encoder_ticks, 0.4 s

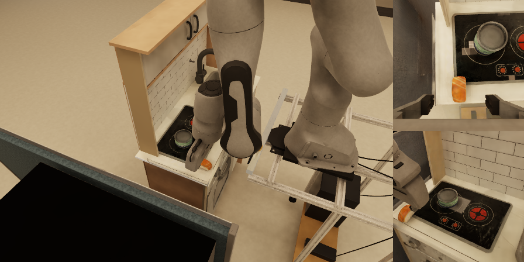R joints 30 29 3 -161 19 194 63, 298 157 134, 8 -1 -100, -5 -100 0, 77. Camera 96 663 825, 28 -63 -73, -91 -41 0
2394,2374,2088,214,2263,4254,2765,77

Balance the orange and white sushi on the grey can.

2371,2401,2096,230,2246,4262,2756,69
